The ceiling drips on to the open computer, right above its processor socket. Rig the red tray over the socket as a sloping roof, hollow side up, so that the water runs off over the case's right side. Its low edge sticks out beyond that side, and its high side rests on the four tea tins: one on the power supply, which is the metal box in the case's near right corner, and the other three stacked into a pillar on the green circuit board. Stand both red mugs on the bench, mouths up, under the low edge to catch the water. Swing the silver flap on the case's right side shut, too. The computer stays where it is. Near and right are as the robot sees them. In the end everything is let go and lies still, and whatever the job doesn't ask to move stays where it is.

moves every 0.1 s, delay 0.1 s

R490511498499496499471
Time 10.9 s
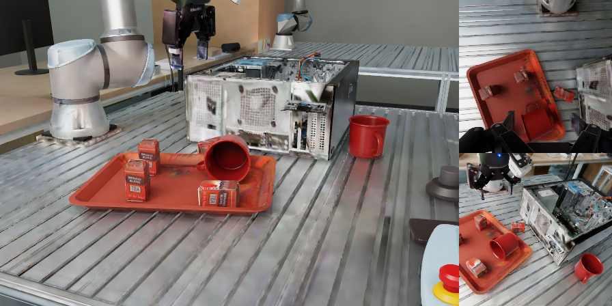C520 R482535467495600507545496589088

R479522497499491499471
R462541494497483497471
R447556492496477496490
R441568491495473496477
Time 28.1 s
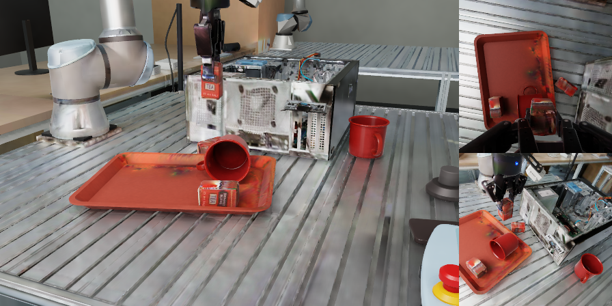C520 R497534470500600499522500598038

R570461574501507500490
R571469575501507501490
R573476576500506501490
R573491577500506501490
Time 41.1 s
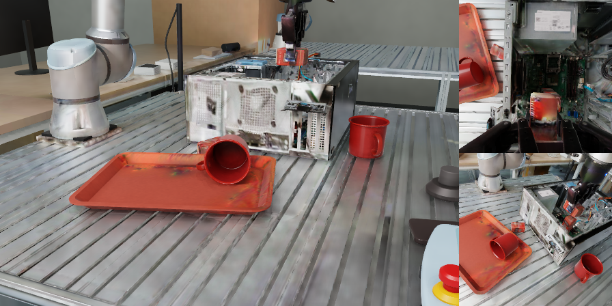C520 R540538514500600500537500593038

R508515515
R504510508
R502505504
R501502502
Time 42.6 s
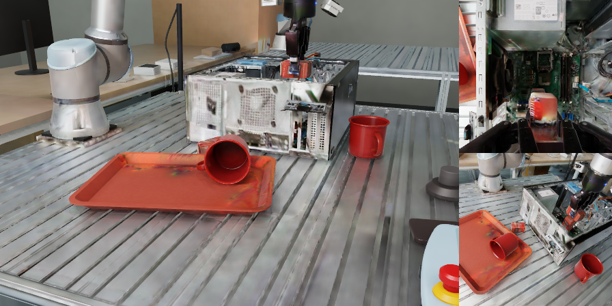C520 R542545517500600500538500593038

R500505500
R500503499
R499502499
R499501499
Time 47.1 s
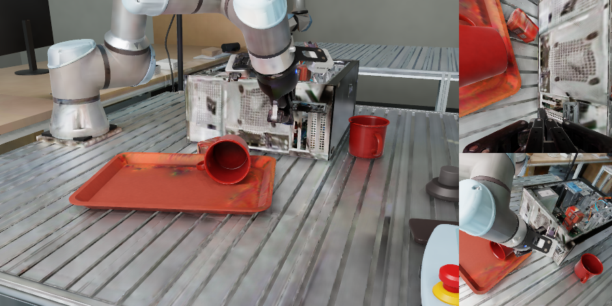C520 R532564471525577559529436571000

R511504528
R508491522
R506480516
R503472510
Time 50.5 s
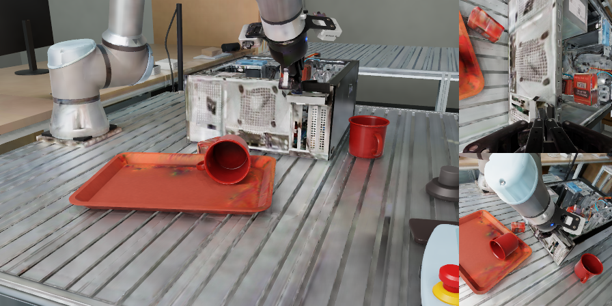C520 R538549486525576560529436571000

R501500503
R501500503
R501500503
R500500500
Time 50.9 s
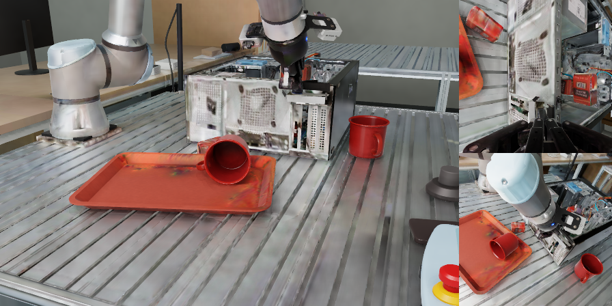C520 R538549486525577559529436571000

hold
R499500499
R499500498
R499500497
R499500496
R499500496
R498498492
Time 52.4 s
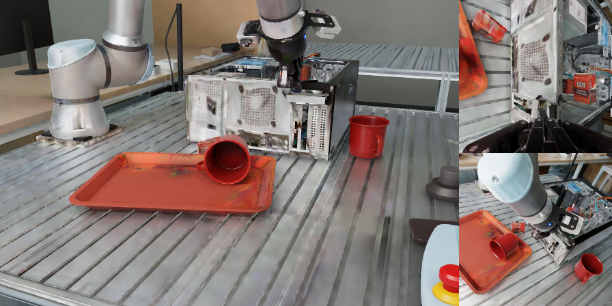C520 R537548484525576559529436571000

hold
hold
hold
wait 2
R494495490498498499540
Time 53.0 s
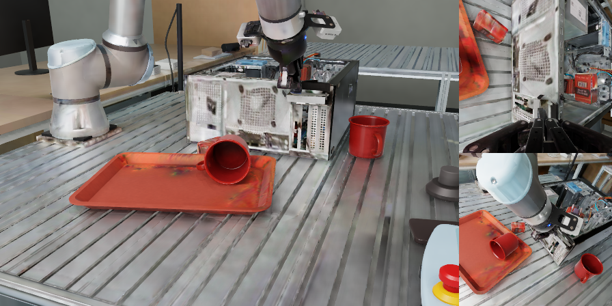C520 R537548483525577560529436571000

R488489480496495497540
R469493480490486492540
R452498483484478486540
R438509495479470482540
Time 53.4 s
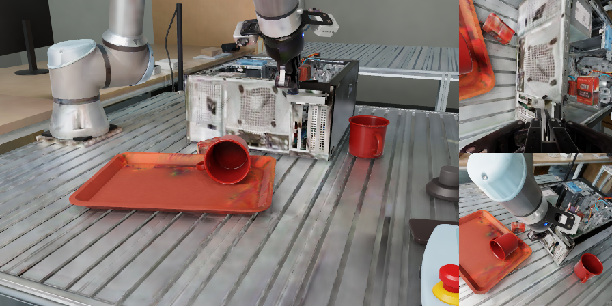C520 R533547479524578557521438576023

R429520508475465479535
R426528518473462477521
R426533526472461476518
R427539530471460476515
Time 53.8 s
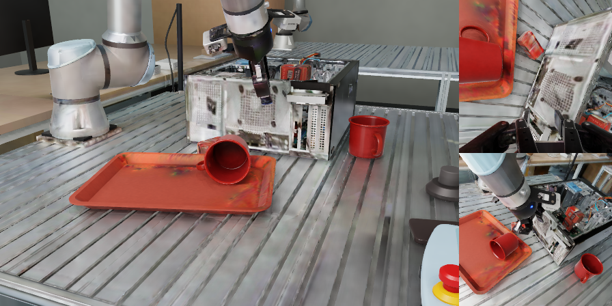C520 R516552481523585547487454588052

R429543532471460476506
R436548530472461477500
R443553527473462478500
R459550520478469482500
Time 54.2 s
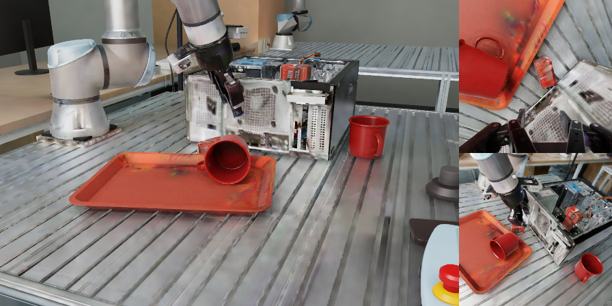C520 R500562487528589535451481585059

R473547514483476486500
R484534508489485491500
R492522505494491495500
R496512503497496497500
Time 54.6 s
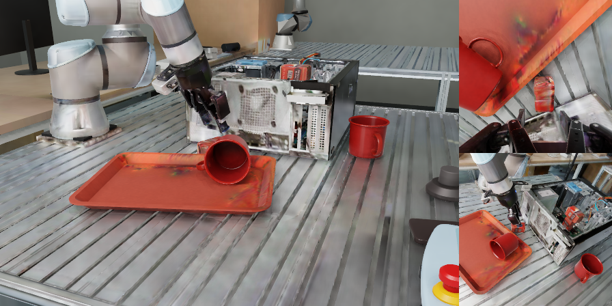C520 R493573490531591529435499576059

R498506502
R499503502
R499502501
hold
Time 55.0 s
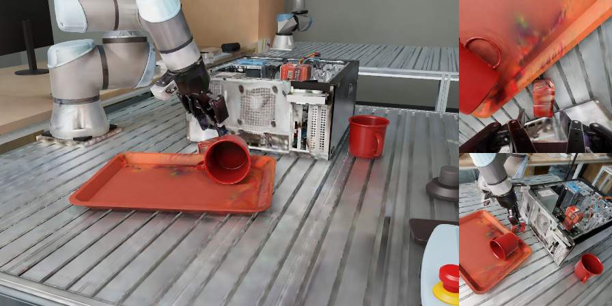C520 R493574491532590528434500575059

hold
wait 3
R501511501
R501523502
R501533503
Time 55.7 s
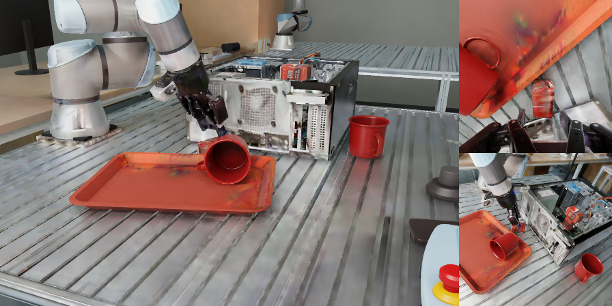C520 R493575491532590528434501575059

R500539503
R500531502
R500522502
R500513501
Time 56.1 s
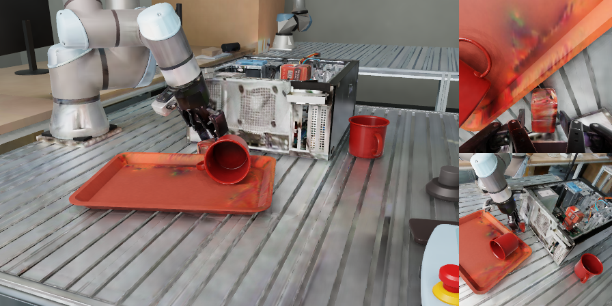C520 R493584491532590528434501575059

R500507501
R500503501
hold
hold
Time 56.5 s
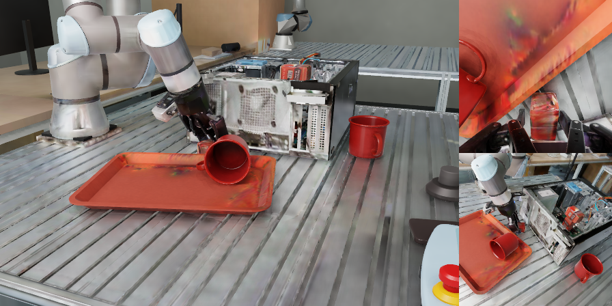C520 R493585491532590528434500575059

hold
hold
R500500500500500501460
R500500500500500501460
R500500500500500501460
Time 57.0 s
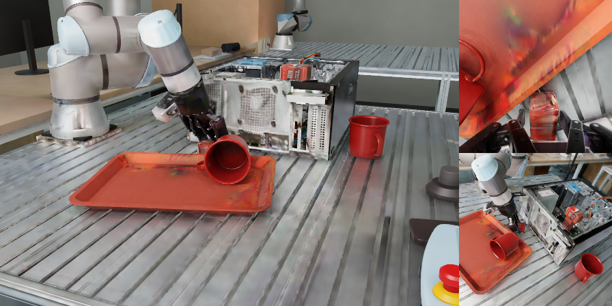C520 R493585492532590528434500575059

hold
R500499499500500500460
R500499499500500500462
R500499499500500499462
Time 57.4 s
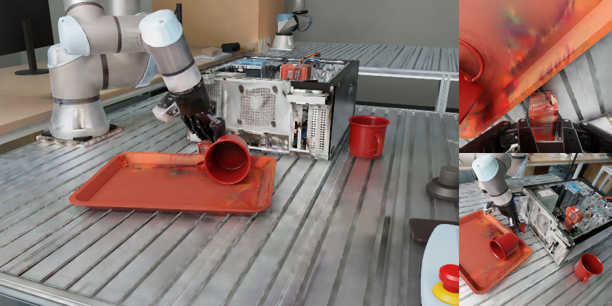C520 R493585492531591528434500575038

R500500499499500499462
hold
hold
hold
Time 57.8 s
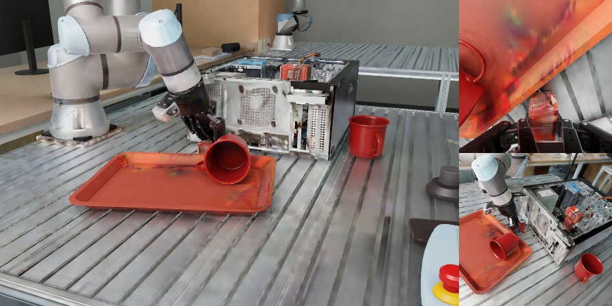C520 R493585491532591528434501575038

hold
hold
hold
hold
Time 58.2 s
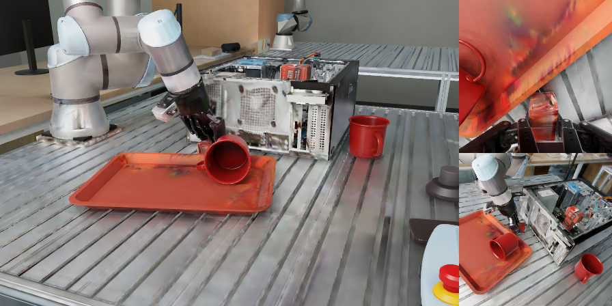C520 R493585491532591527434501575038

hold
R500485500501502501490
R499471499501503501490
R494446493501511501490
R490426487500519500490
R485409483500527500490
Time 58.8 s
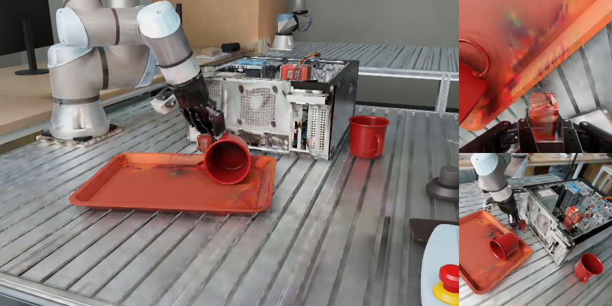C520 R492577491533591526437500578038

R481399480500532500490
R484395494500535500490
R488394508500536500490
R499408536500537499490
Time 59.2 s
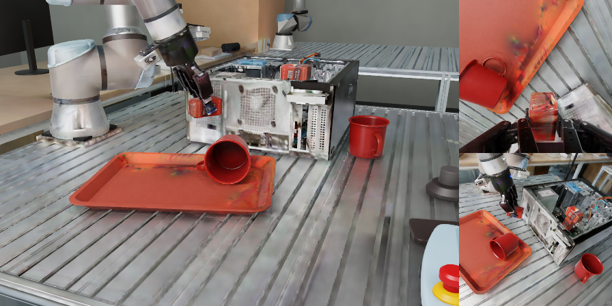C520 R488553487539591517460500592038

R509422559500537499490
R519442579500537499490
R526458592500537499490
R531473600500537499490
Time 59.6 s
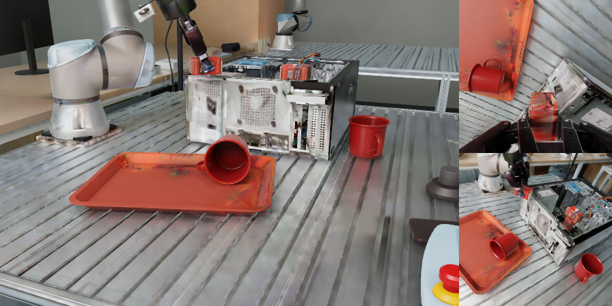C520 R492535504542591502493501600038

R533484605500538499490
R534498604500537498490
R534509604500538498490
R528521585500532498490
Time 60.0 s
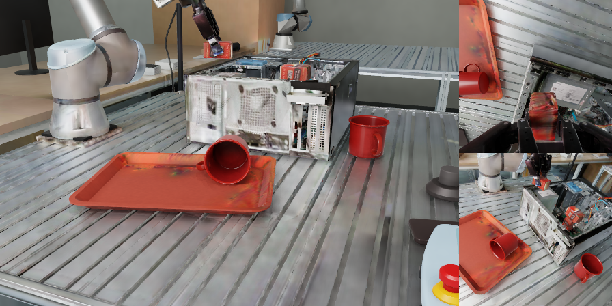C520 R498533525540591492519501598038

R522530567500527498490
R516526546500519497490
R509520528500512498490
R504512514500506499490
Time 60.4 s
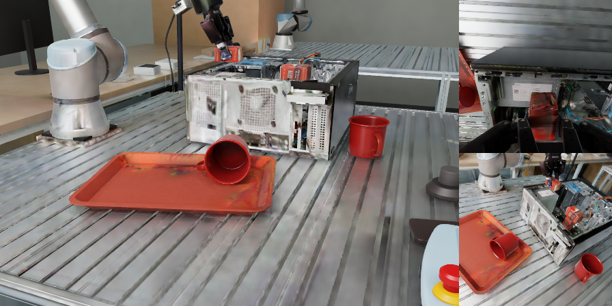C520 R502539537540590485536500593038

R502507507500503500490
R501504503
R500502501
hold
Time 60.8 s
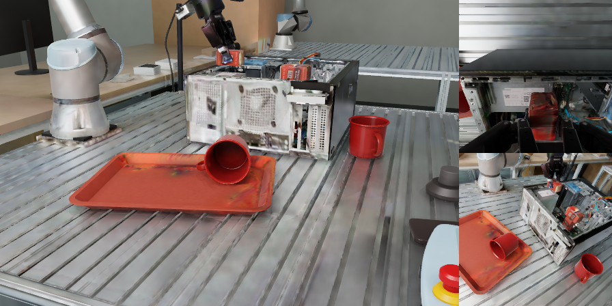C520 R503540539540590484538500593038

hold
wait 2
R500505500
R500511500
R500513500
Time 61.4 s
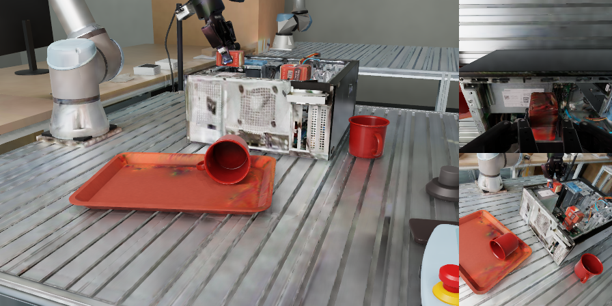C520 R503541539539591484538500592038

R500514500
R500512500
R500510500
R500507500
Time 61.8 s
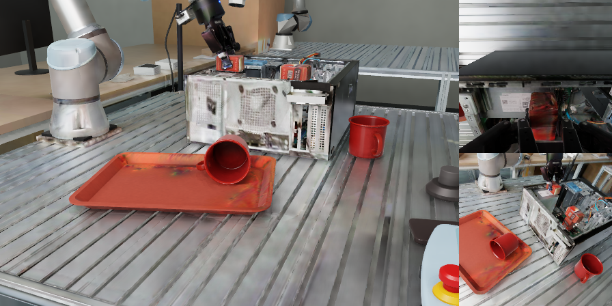C520 R503544539539591484538500592038

R500504500
R500502500
R501501499
hold
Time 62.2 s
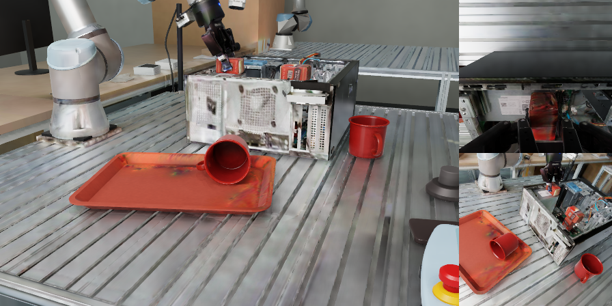C520 R503545539539590484538500592038

hold
hold
hold
hold
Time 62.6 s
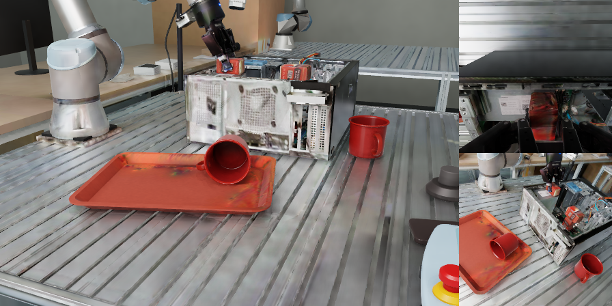C520 R503545539539590484538500593038

hold
R500500501500500500514
R499500501500500500512
R500500501500500500512
R500500500500500500512
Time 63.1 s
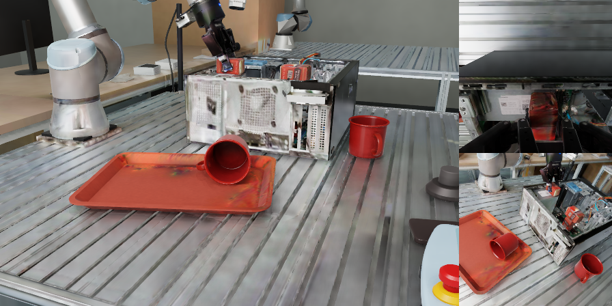C520 R503545539539590484538500593044

R500486500500500500512
R500471500
R498453487506507504500
R497439474511513509500
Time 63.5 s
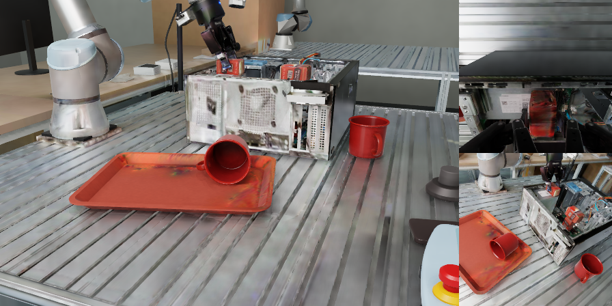C520 R503542539539591484538500592050

R494448448518521515500
R492461426523526519500
R489481410526530522500
R488496400528532523500
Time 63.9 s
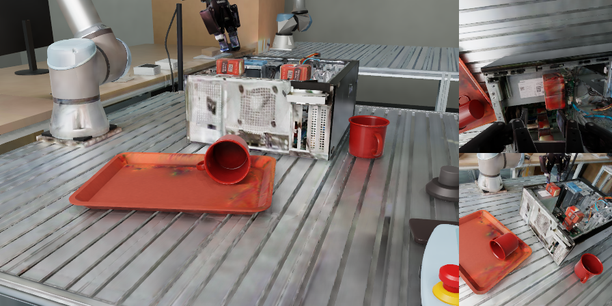C520 R502530523521597494557492582050

R488509396529533523500
R488517394529533524500
R488523393529533524500
R488527393529533524500
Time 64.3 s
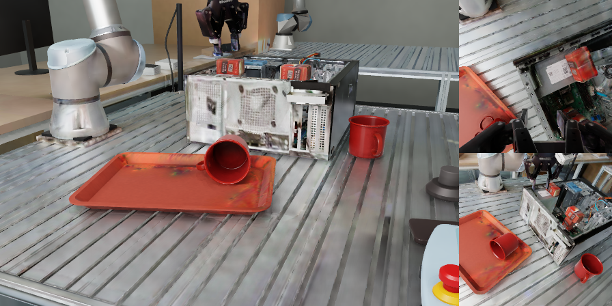C520 R500533501504599512576489564050

R488531394529533524500
R489534394529534524500
R489537395529534524500
R489539396529534524500
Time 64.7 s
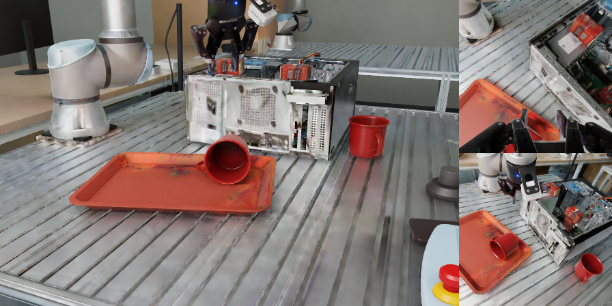C520 R497540476491593536592495538050

R488544398529533524500
R487548400529533525500
R486557415528532524500
R486564430527531523500
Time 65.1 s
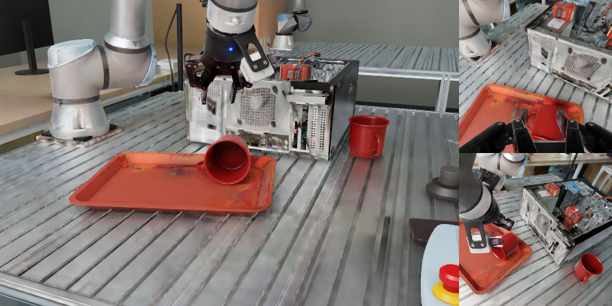C520 R495551452486579560599509512050

R487559460522525519500
R490552486517520514500
R493536499511513509500
R496523504507508505500
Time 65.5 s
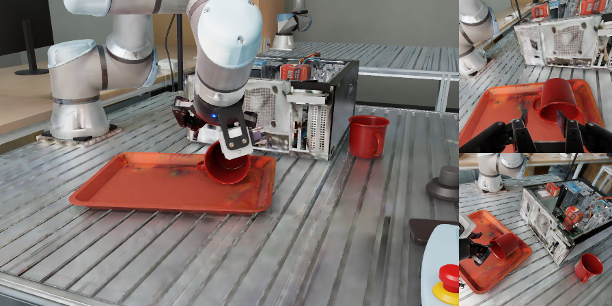C520 R492564442489565575597523494050

R497513504504504503500
R498507502502502502500
R499503501
R499502500
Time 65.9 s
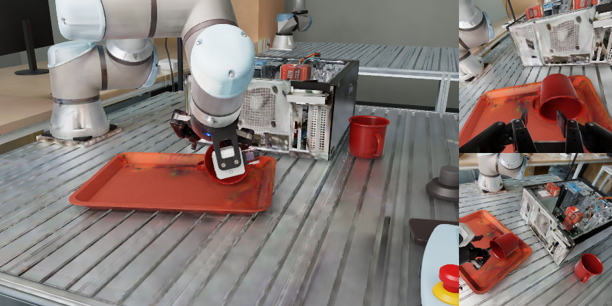C520 R492567443490563577596526492050

hold
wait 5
R499504508500501500500
R498509515500502500500
R498515522
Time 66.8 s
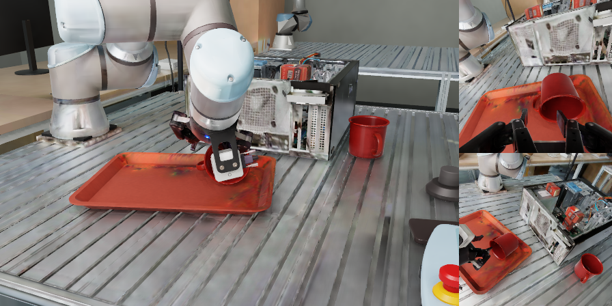C520 R491569445490562578596526491050

R498518527
R498519528
R498519528
R499514521
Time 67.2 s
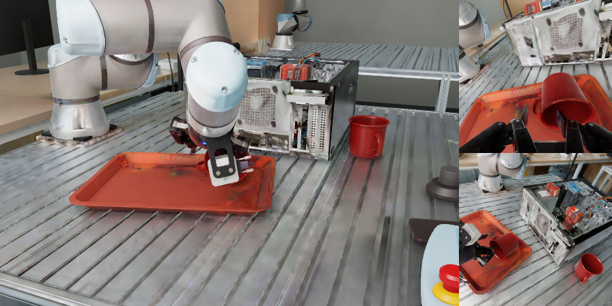C520 R490574451491562578596526490050

R500509514
R501505508
R501501504
hold
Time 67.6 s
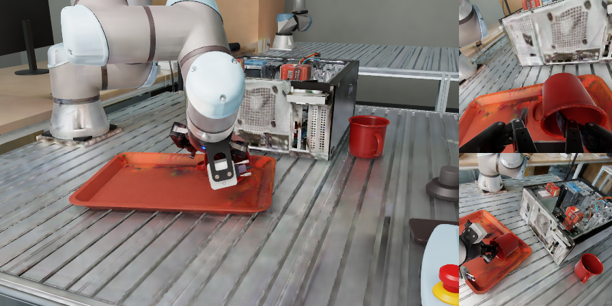C520 R490576454491562578596526490050

hold
R501498499
R500499498
hold
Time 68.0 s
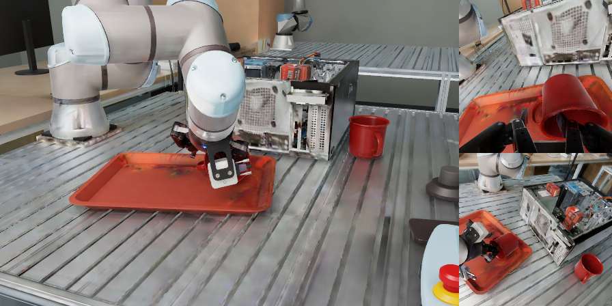C520 R490575454491563577596526490050

hold
hold
hold
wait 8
R500500501500501499460
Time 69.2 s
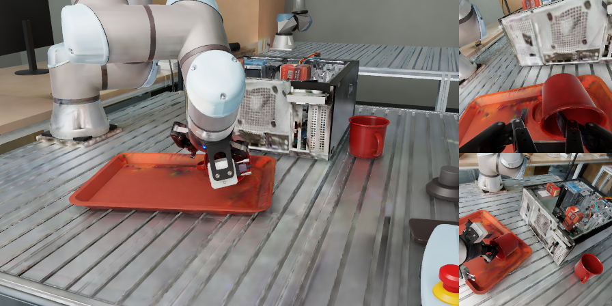C520 R490575454491563578596526490050

R500500501500501499460
R500499501500501500460
R501499500
R501498499500500500460
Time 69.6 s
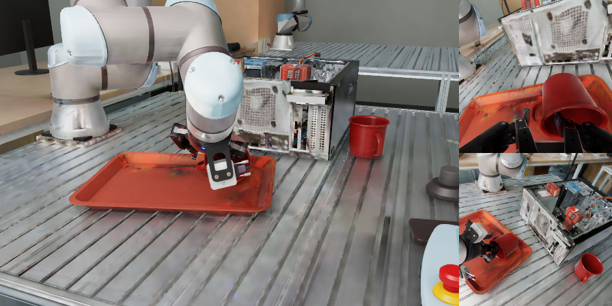C520 R490576454492562578596526489021

R501498499500500500473
R501487499499498499487
R500476499498497498487
R499471502493489491487
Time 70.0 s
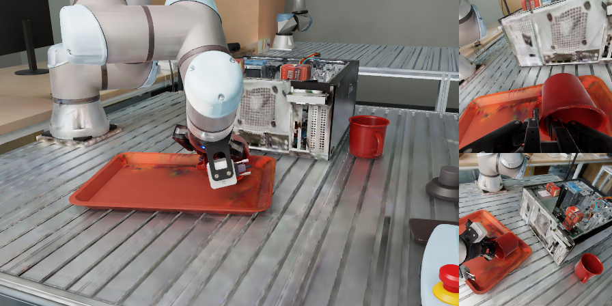C520 R490574454492563578596526489014

R497469504488481484490
R495471509484474478490
R493474514482469474490
R491479519480466472490
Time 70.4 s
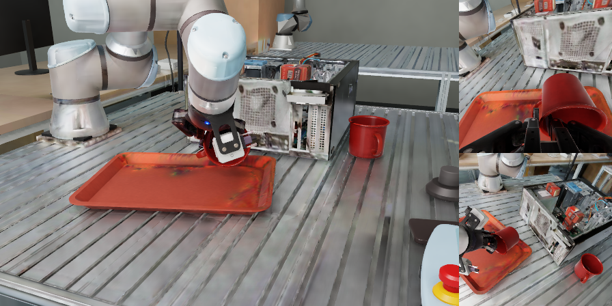C520 R490567455490571569599512503014

R489482522479465471490
R488486525479464470490
R487488526479464470490
R487491527478463470490
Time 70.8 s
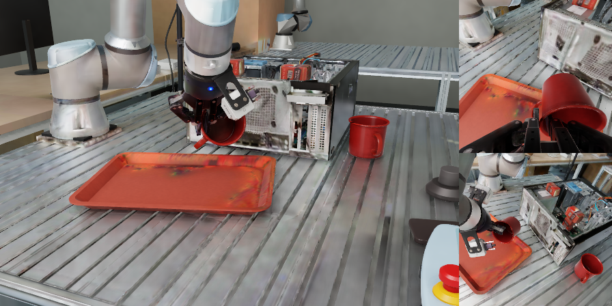C520 R487562460492584553595490531014

R487493528478463470490
R487494529478464471490
R487495529478464471490
R487496529478464470490
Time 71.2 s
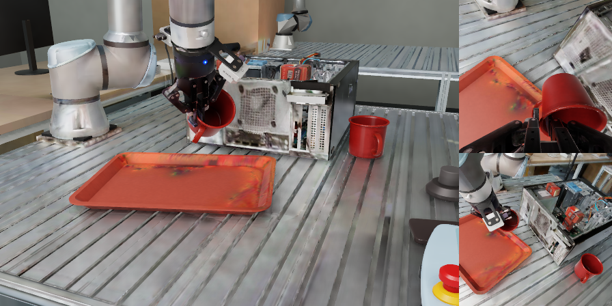C520 R484560467501593536576476560014

R487497529478464470490
R487499530478464470490
R487500530478464470490
R488502530478464470490
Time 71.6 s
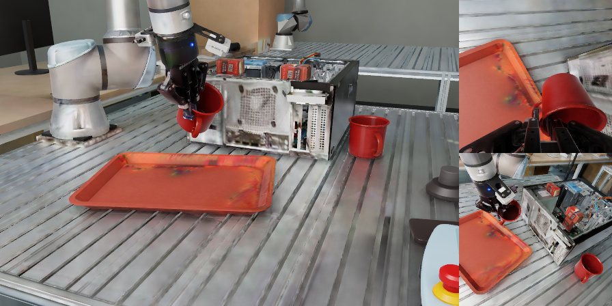C520 R481559474517596521548473584014

R488504530478464470490
R489508529478464470490
R489511528478464470490
R491516524478465471490
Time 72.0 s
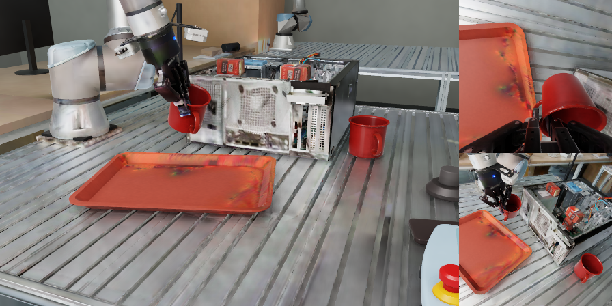C520 R478560481537592513515481597014

R494520519479467472490
R496523513483473478490
R498525508486479483490
R499519505491487489490
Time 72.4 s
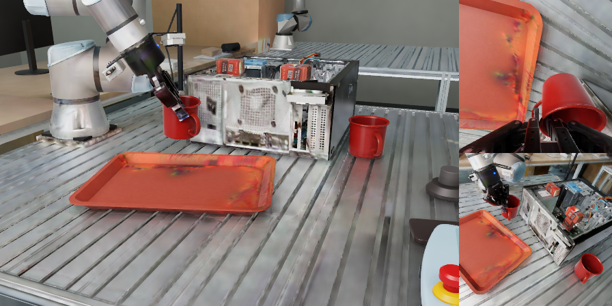C520 R476564485553584510486497599014

R500514503495492493490
R500508501497496496490
R500504501499498498490
R500503501
